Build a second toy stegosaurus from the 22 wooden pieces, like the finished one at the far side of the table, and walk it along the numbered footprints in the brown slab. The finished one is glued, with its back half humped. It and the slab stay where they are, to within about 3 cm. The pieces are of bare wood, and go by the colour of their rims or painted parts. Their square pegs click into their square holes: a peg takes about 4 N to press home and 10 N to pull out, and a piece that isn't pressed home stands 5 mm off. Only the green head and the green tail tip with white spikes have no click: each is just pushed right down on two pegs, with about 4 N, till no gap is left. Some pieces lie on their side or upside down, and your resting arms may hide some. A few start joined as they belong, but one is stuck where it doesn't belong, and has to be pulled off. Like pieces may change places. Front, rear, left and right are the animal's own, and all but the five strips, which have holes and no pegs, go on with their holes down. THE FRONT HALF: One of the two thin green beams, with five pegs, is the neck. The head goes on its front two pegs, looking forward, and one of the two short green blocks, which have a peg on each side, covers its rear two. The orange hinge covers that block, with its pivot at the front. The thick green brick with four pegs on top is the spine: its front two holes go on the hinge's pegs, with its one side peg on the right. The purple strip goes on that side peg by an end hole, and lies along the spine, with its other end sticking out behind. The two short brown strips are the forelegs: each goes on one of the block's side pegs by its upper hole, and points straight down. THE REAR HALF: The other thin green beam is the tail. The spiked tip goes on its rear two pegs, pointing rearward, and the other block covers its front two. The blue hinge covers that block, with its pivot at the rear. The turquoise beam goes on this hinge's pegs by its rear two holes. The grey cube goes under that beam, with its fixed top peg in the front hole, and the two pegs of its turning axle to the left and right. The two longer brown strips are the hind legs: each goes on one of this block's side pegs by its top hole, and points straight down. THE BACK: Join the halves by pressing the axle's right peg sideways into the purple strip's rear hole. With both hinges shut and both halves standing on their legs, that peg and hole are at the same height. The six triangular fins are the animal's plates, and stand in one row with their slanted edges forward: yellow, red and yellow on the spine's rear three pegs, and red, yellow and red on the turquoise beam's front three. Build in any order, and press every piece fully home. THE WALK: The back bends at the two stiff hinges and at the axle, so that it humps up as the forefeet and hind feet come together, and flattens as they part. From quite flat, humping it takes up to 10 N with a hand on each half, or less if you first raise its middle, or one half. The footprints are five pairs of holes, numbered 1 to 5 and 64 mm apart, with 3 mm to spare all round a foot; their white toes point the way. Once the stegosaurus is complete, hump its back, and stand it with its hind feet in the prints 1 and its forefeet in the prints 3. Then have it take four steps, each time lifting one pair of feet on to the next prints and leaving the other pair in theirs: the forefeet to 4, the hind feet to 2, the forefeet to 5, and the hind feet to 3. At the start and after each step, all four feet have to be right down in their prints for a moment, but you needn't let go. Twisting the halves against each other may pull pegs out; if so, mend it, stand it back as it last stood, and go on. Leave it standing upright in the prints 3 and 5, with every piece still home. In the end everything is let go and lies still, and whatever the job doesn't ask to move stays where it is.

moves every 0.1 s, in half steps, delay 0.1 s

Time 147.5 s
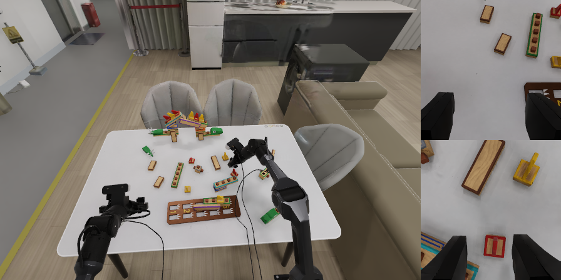C546 R529700399469592525574507567035 L424669332493573568600501510060

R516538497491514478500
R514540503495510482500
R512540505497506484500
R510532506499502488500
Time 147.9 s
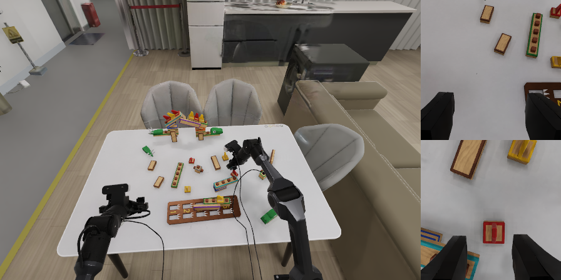C546 R530704397479595522578503562035 L424669332493573568600501510060

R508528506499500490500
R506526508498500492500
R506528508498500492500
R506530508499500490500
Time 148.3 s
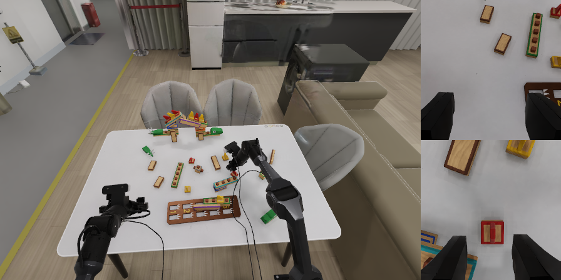C546 R531707398480596521579503561035 L424669332493573568600501510060

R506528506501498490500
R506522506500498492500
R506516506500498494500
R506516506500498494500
